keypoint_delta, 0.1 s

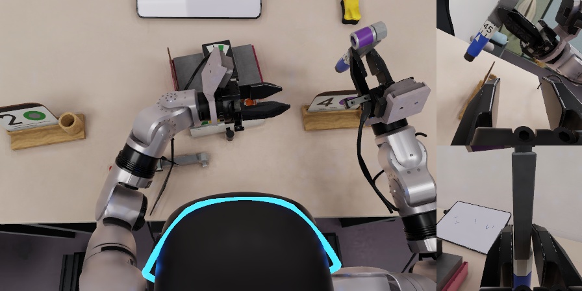R 221 459 297, -34 -22 91, 94 -17 30, 14. L 96 499 240, 99 -4 12, 10 -41 -91, 38. Camera 671, 0 95 30, 100 0 0

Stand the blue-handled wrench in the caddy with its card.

R535486490585510526561516506 L549497517503550505487555510
